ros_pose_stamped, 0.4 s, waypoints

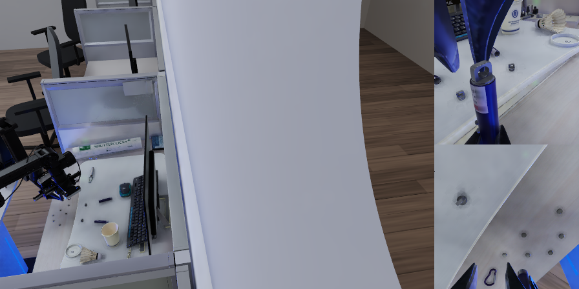R 389 -20 139, 12 2 -99, -81 -57 -11, 23. L 340 2 104, 71 -68 -19, -70 -71 -5, 11. Camera 874 -1278 1305, 13 79 -60, 99 -16 0
right_pose: {position: {x: 0.3887, y: -0.0197, z: 0.1392}, orientation: {x: -0.885, y: 0.461, z: -0.049, w: 0.034}}
right_gripper: {position: 0.0226}
left_pose: {position: {x: 0.3403, y: 0.0015, z: 0.1043}, orientation: {x: 0.710, y: -0.305, z: 0.595, w: 0.222}}
left_gripper: {position: 0.0114}

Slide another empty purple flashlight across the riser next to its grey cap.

right_pose: {position: {x: 0.4287, y: -0.0158, z: 0.1320}, orientation: {x: -0.954, y: 0.276, z: -0.103, w: 0.058}}
right_gripper: {position: 0.0236}
left_pose: {position: {x: 0.3682, y: 0.0541, z: 0.1168}, orientation: {x: 0.771, y: -0.419, z: 0.465, w: 0.116}}
left_gripper: {position: 0.0000}
